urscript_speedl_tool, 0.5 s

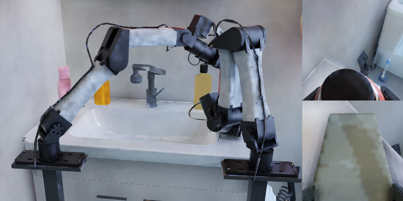R 300 517 1134, 49 39 78, 85 0 -53, 65. L 283 306 1219, 79 49 37, 42 0 -91, 49. Camera 659, 0 35 94, 100 0 0

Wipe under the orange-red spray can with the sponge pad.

speedl(in_tool([0.065, -0.095, -0.083, 0.30, 0.17, -0.12]), a=5) # right
rq_move(189) # right
speedl(in_tool([-0.002, 0.007, 0.002, 0.01, 0.00, 0.00]), a=5) # left
rq_move(238) # left
